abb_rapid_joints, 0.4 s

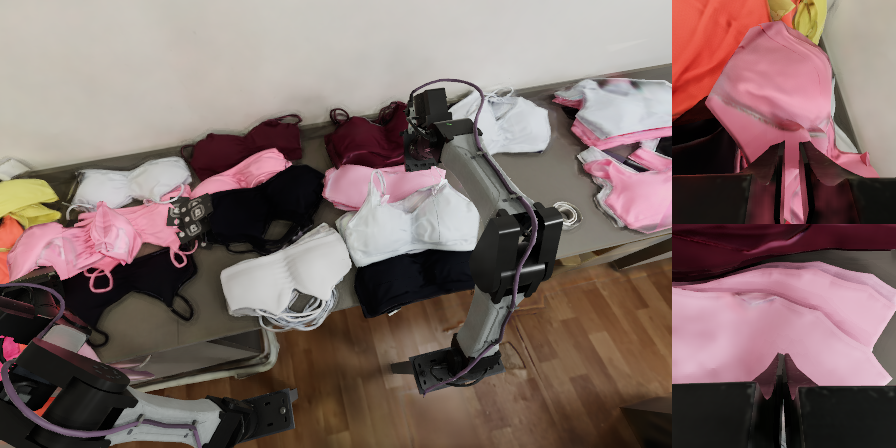R joints -2 115 102 -45 2 4, 479 -267 130, 52 -5 -85, -11 -99 0, 0. L joints 51 114 63 38 15 -51, 401 628 125, 80 56 -23, 48 -37 79, 9. Camera 51 31 802, 42 -10 -90, -22 -97 0
T_ROB_R: MoveAbsJ [-1.5,114.7,101.5,-45.4,2.1,4.0], vmax, fine, tool0;
T_ROB_R: g_MoveTo 0.0;
T_ROB_L: MoveAbsJ [50.6,114.1,62.8,37.6,15.5,-50.9], vmax, fine, tool0;
T_ROB_L: g_MoveTo 9.3;

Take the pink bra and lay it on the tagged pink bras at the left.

T_ROB_R: g_MoveTo 0.3;
T_ROB_L: MoveAbsJ [50.6,114.8,62.7,35.1,15.7,-51.5], vmax, fine, tool0;
T_ROB_L: g_MoveTo 0.0;
